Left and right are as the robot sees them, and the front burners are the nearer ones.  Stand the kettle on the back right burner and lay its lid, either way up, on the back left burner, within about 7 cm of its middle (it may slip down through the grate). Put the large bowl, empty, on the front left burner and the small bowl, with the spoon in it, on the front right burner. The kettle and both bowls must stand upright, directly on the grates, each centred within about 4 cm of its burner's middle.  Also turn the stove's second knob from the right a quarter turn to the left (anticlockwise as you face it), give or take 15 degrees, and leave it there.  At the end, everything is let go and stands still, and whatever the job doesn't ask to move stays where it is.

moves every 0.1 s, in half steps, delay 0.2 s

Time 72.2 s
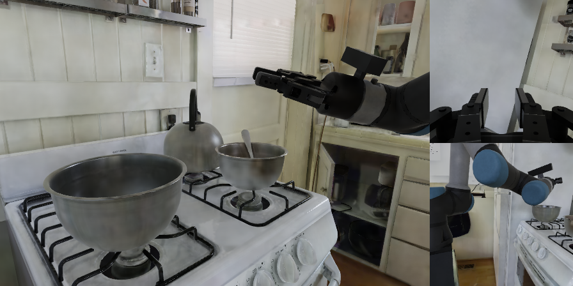C514 R518499368403477495501475597027

R501552504476522515500
R503580508466532519500
R510616511458546516500
R520654511450558507500
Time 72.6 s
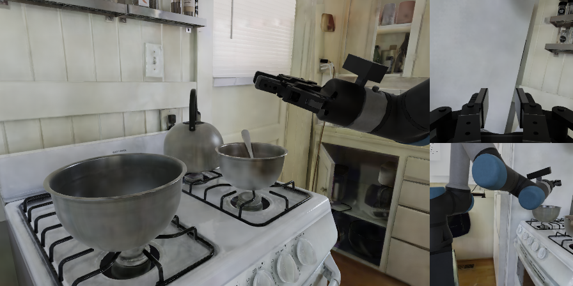C514 R519502369404473501506480598027

R533696506447570493500
R550736493442576475500
R567768473442578455500
R557716470454558458500
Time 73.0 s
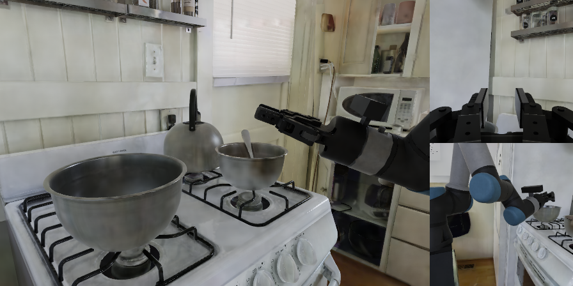C514 R521518370408470527529500596027

R572726448456554445500
R585726424459546435500
R598730404458542425500
R582680416467530438500
